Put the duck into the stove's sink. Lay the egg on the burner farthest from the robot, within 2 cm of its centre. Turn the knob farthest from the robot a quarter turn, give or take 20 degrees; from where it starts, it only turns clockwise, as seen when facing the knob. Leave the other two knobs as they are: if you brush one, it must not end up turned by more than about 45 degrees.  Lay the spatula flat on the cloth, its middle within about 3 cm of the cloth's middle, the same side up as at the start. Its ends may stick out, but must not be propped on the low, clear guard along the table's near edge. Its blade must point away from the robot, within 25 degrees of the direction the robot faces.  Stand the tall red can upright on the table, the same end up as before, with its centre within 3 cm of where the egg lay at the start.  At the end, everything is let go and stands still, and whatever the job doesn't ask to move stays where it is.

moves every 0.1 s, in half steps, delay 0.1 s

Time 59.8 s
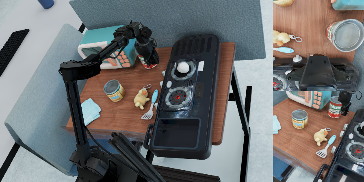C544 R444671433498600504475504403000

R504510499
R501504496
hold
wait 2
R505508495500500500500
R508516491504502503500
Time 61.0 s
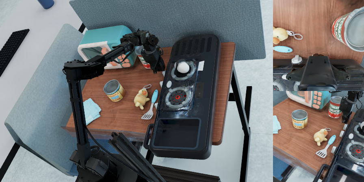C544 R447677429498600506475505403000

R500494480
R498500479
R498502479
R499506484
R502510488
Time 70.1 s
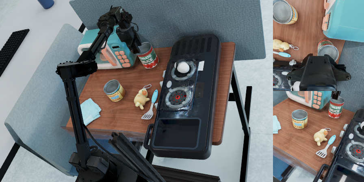C544 R432657443496600505489504401027

hold
hold
hold
R506508499
R511520496
R511532494500500502500
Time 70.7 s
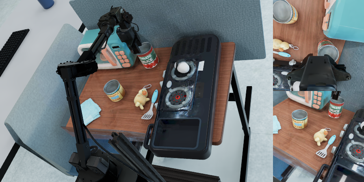C544 R433657444496600505490504401027

R509540498501498504500
R503536496
R498528498
R496516499
R498508500
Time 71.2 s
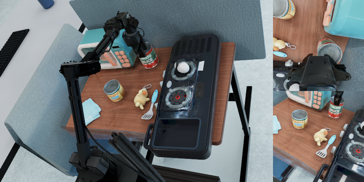C544 R435663443496600505491505401027

R498508500500502500473
R498506500500502500473
R496506499500502502487
R496504499
R496490501502500502500
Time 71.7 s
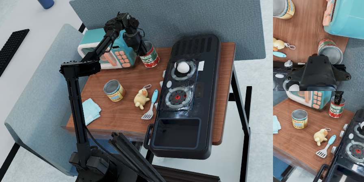C544 R435664443496600505491505401005

R495472503504500501500
R498458502
R500444500
R498450500
R502456502
R500470502
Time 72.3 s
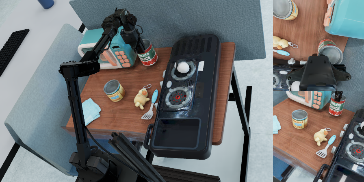C544 R434658443495600503491503400005

R500480500
R500484500
R500484500
R500484500
R500484500
R500488500
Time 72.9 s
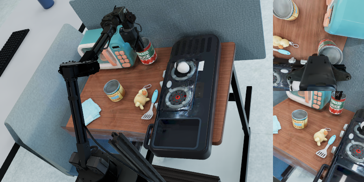C544 R434657443496600504491504400005

R500492500
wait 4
R498502498
R497502493
R491496484
R482492476500498500496
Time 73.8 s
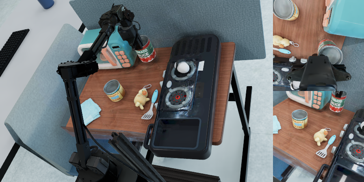C544 R434654441496600504491504400005

R479486453500494498496
R478482434501492496496
R476480416503492496496
R476484405502492498496
R469490402500488498496
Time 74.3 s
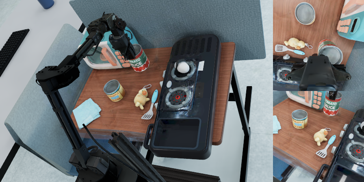C544 R427650423495600504496504400005

R466494404502486498496
R457498408502480498496
R450502413500478498496
R441510419500474498496
R433514425500470498496
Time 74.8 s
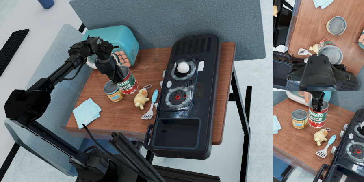C544 R417649400494600504511505401005

R426528451500470498496
R422542474502472498496
R436556493498480502496
R455564501495488503496
R479554504497496504496
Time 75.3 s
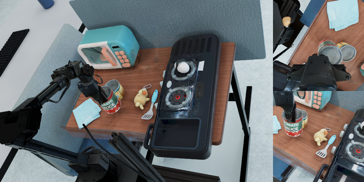C544 R401658394494600506530508405005

R491544496
R498526500
R496516499
R496512499498500500523
R496512497498500500523
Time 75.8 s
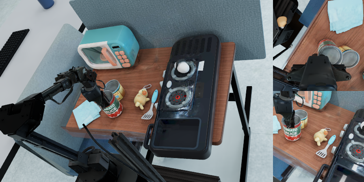C544 R401662394494600504531506405011

R496512497498498500516
R496510497
R496510499
R498508500
R498506498
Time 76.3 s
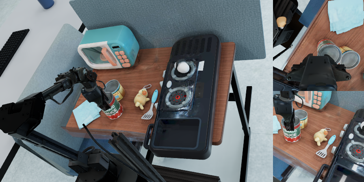C544 R400664394494600504531505405027

hold
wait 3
R499486504502500500500
R501472506504500501500
R515456509504490499500
R531446508502482498500
